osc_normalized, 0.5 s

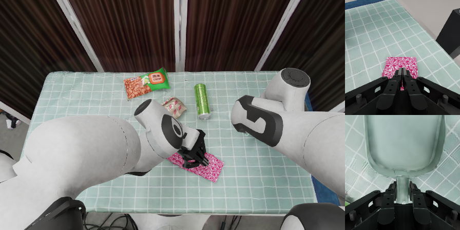R 556 -277 75, 0 3 -100, -72 -70 -2, 22. L 402 -100 59, -24 -62 -75, -93 36 0, 1. Camera 205 -50 869, 41 10 -90, 13 -99 -5

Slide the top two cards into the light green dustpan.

[-0.394, -0.247, 0.108, 0.010, 0.032, 0.712, 1.00, -0.004, -0.010, -0.058, -0.012, -0.001, 0.009, 1.00]
